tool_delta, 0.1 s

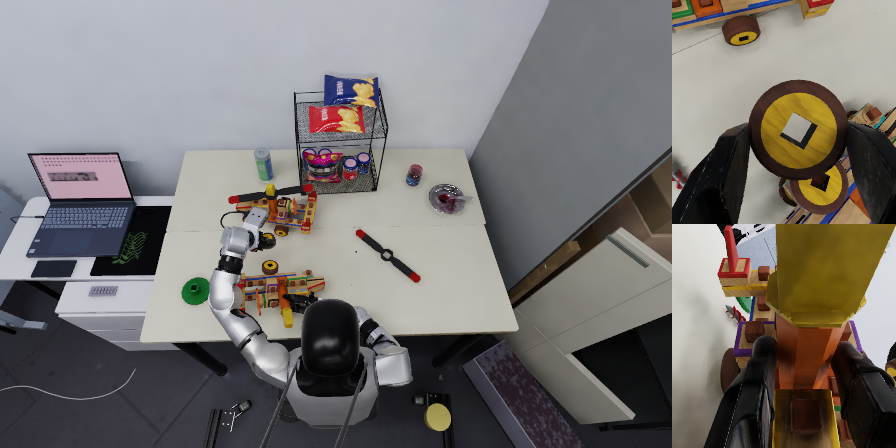R -133 1074 386, -98 -8 18, 15 -92 37, 28. L -198 972 541, 34 84 42, 90 -14 -42, 51. Camera 1169, 1 85 53, 100 -2 0

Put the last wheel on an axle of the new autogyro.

R500500500500500500472 L498520517498487507460
